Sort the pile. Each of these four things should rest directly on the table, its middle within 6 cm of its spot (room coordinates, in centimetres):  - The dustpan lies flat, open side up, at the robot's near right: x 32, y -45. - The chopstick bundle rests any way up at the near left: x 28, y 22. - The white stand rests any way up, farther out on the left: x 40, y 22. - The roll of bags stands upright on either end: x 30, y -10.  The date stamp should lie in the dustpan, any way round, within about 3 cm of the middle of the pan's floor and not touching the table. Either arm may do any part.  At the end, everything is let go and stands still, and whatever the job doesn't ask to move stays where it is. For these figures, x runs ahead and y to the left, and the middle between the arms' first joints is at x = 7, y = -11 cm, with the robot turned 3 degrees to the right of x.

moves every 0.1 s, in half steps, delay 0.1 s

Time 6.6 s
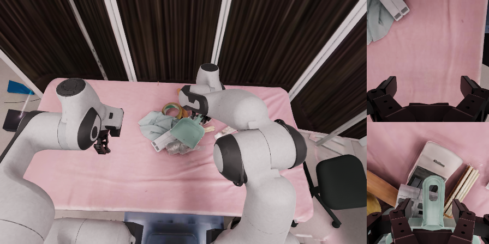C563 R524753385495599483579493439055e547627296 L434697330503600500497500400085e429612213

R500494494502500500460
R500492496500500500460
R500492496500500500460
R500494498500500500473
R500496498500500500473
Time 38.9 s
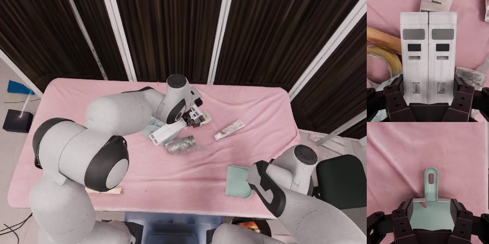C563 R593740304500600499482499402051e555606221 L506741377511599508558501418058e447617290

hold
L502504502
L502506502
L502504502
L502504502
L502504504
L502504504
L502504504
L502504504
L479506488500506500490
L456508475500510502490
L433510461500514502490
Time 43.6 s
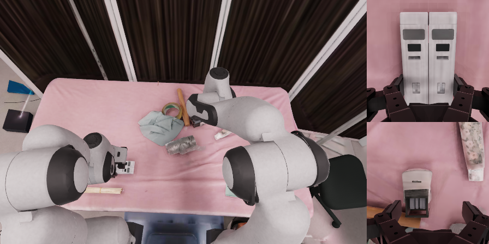C563 R533743385499600503539503408081e550617285 L423768324502600500500500400058e429608273

R480526529492498497500 L499502518
R480526527494498498500 L499502516
R480524525494498498500 L499502512
R482524523494500498500 L499504508
R484524523494500498500 L500504504
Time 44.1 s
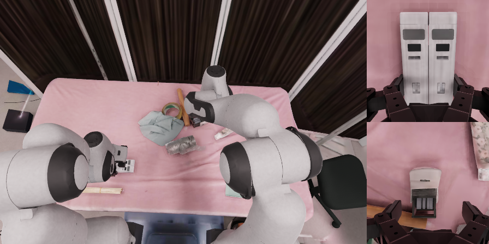C563 R531744388499600502540503408081e549620288 L423768326501600501500501400058e428608274

R489520519494500498500 L500504500
R491518515494500498500
R493516512494500498500
R493514510494500498500
R493514508494500498500
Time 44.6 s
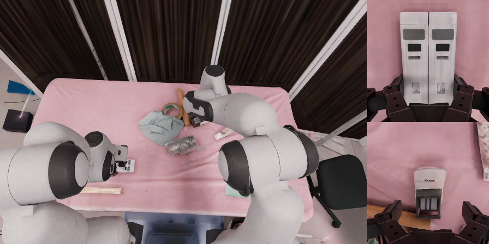C563 R530745390499600502540503408081e549621290 L423769326501600501500501400058e428609276

R493514508492500497500
R493514508494502498500
R497512508
R502508506
R504502502
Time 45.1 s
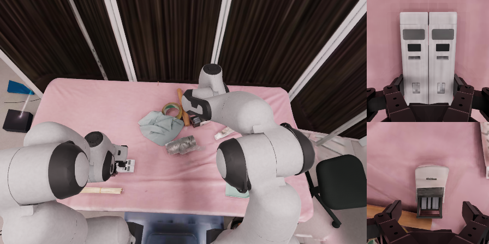C563 R528747391499600499540500408081e548623292 L423769326501600501500501400058e428609276

R506496500
R504494498
R502494496
R500496496
R500496494
R500496494
R500496494
R502496494
R502496494
R502524496500502500500 L500498500500500500518
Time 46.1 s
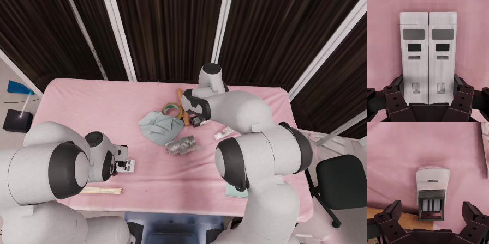C563 R529748391500600499539500408081e548624293 L423769326501600501500501400058e428609276

R502552500500506500500 L500496500500500500518
R502578500 L500496500500500500518
R502600506 L500496500500500500514
R499598510 L500486498
R497586514 L500478498
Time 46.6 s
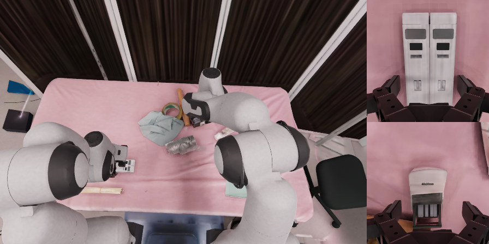C563 R530757389500600498537498407081e547626295 L423768327501600502500502400076e428608273

R497560516 L500450494
R497536518 L502424494
R497520520 L503420492
R496512522 L505408492
R497512520 L507404488
